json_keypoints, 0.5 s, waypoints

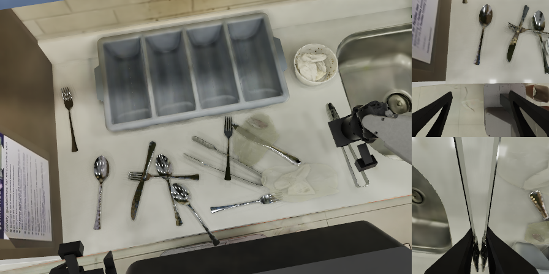R 402 -364 82, 16 -4 -99, -15 99 -6, 19. L 186 303 110, 57 -1 -82, 1 -100 1, 89. Camera 177 33 991, 29 -5 -96, -16 -99 0
{"right": {"points": [382.2, -359.4, 200.2, 404.8, -383.3, 83.2, 399.2, -345.0, 80.7]}, "left": {"points": [117.8, 303.7, 208.2, 186.4, 248.4, 110.1, 185.8, 357.7, 109.0]}}

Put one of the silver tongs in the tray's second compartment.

{"right": {"points": [482.9, -223.4, 250.9, 503.3, -217.8, 132.3, 502.1, -198.0, 134.8]}, "left": {"points": [117.7, 303.6, 208.0, 186.1, 248.2, 109.8, 185.6, 357.5, 108.7]}}
